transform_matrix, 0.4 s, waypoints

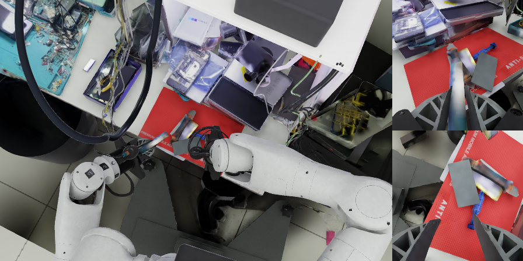R 350 86 96, 13 30 -94, 93 29 22, 46. L 328 248 83, 70 -44 -57, -60 -79 -13, 19. Camera 129 41 1261, 23 8 -97, 31 -95 0
right matrix: -0.337 0.933 0.125 0.350 0.908 0.287 0.305 0.086 0.248 0.216 -0.944 0.096; gripper: 0.046
left matrix: 0.392 -0.599 0.698 0.328 -0.429 -0.790 -0.437 0.248 0.814 -0.128 -0.567 0.083; gripper: 0.019

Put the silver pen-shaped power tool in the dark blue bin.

right matrix: -0.519 0.831 0.201 0.350 0.855 0.505 0.120 0.151 -0.002 0.234 -0.972 0.082; gripper: 0.053
left matrix: 0.536 -0.412 0.737 0.298 -0.259 -0.911 -0.321 0.387 0.804 -0.019 -0.595 0.089; gripper: 0.000
